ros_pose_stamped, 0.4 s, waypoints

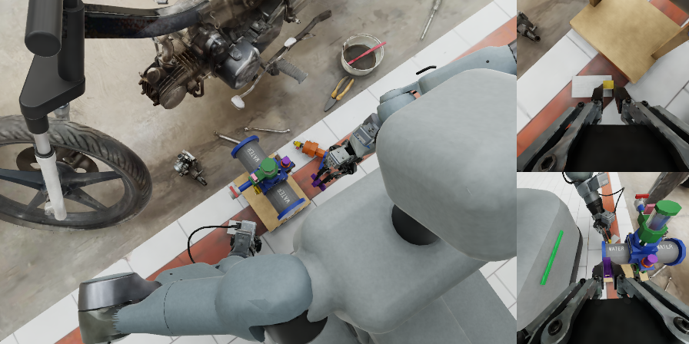R 180 -47 263, -6 71 -71, 100 6 -2, 14. L 187 174 57, 34 -34 -88, -67 -74 2, 18. Camera 48 229 1376, 21 -13 -97, -53 -84 0
right_pose: {position: {x: 0.1798, y: -0.0465, z: 0.2632}, orientation: {x: -0.635, y: -0.671, z: -0.256, w: 0.284}}
right_gripper: {position: 0.0138}
left_pose: {position: {x: 0.1873, y: 0.1738, z: 0.0568}, orientation: {x: 0.904, y: -0.346, z: 0.228, w: 0.100}}
left_gripper: {position: 0.0177}

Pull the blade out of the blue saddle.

right_pose: {position: {x: 0.1798, y: -0.0474, z: 0.2627}, orientation: {x: -0.636, y: -0.669, z: -0.257, w: 0.286}}
right_gripper: {position: 0.0000}
left_pose: {position: {x: 0.1876, y: 0.1733, z: 0.0431}, orientation: {x: 0.905, y: -0.346, z: 0.229, w: 0.100}}
left_gripper: {position: 0.0000}
